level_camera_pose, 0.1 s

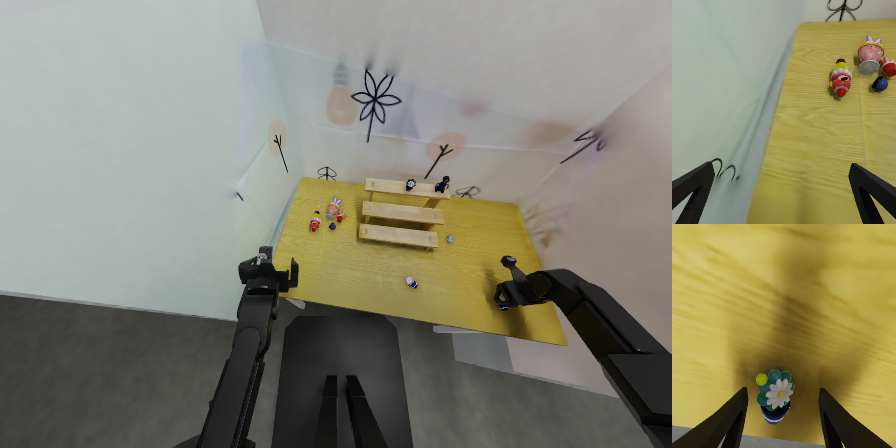R 549 647 97, 3 100 -8, 99 -2 10, 53. L -180 526 182, -10 56 82, 99 15 2, 99. Base. Camera 676, 0 86 50, 100 0 0
R637662274503600492599498510053 L455631295490556582599515502099 B500500500

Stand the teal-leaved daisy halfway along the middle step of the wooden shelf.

R637663274502600491599498510054
